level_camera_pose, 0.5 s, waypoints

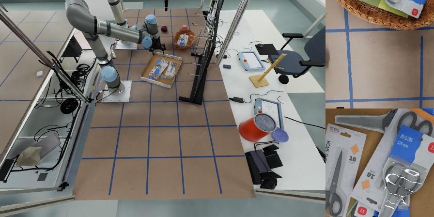R -49 815 1031, 13 99 1, -99 13 5, 88. L 26 643 1484, 0 100 0, 1 0 -100, 87. Camera 997, -1 87 48, 100 1 0
R488704508513599501401513505088 L507661621500600500501500400087

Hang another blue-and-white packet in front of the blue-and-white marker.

R483738503510599502411509544088
